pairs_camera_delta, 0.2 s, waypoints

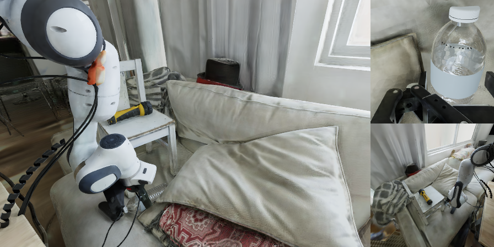R -164 303 774, 13 74 66, -57 -49 66, 79. Camera 668, -8 -88 -47

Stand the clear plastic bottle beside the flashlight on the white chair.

position x=+4 y=+14 z=+13 rotation rx=-0.6 ry=+0.0 rz=-0.3 grip=-1
